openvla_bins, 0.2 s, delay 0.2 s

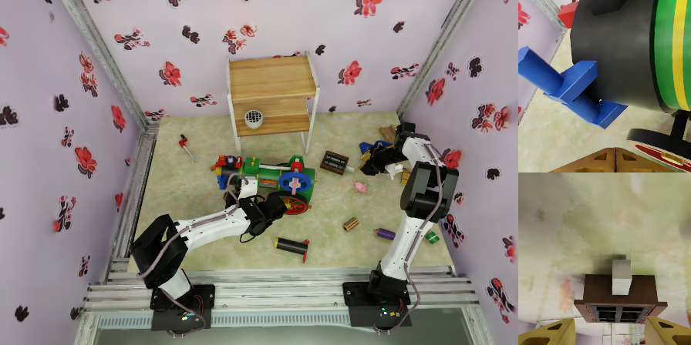R 399 -33 1066, -48 20 86, -43 79 -43, 37. L -89 71 910, -46 -43 78, 85 4 53, 0. Camera 961, -2 -53 -85

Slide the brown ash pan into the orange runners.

128 128 128 128 128 129 105 128 128 128 128 128 128 0
